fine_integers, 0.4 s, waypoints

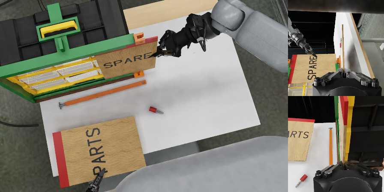R 464 -111 163, 0 74 -67, 100 -1 0, 4. L 136 142 58, 72 -67 -17, -13 12 -98, 4. Camera 120 1 1197, 20 -5 -98, -25 -97 0
46436,-11061,16325,-17325,-17187,-7688,445,13649,14159,5753,-8298,19061,-15978,436

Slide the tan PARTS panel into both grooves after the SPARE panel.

46512,-7643,16480,-17250,-17243,-7708,0,13646,14156,5745,-8300,19064,-15977,0
